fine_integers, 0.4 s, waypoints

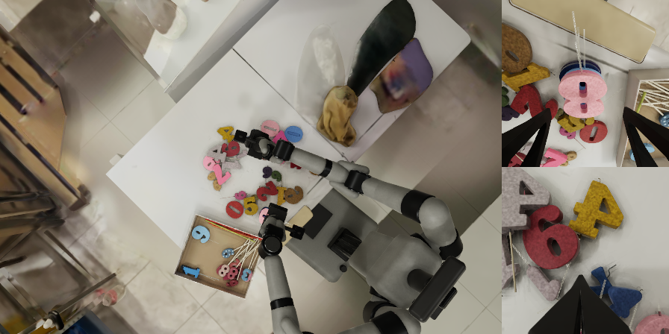R 636 -34 22, 50 23 -83, 37 -93 -3, 0. L 376 139 104, 0 2 -100, -31 95 2, 78. Camera 517 95 1366, 3 -5 -100, -78 -63 0
63595,-3356,2169,-28332,-5337,-8446,0,37587,13907,10416,-4867,31034,327,7828

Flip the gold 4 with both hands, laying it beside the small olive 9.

63676,-4927,1685,-28482,-5286,-8290,0,37137,14052,11285,-4881,31139,302,7925
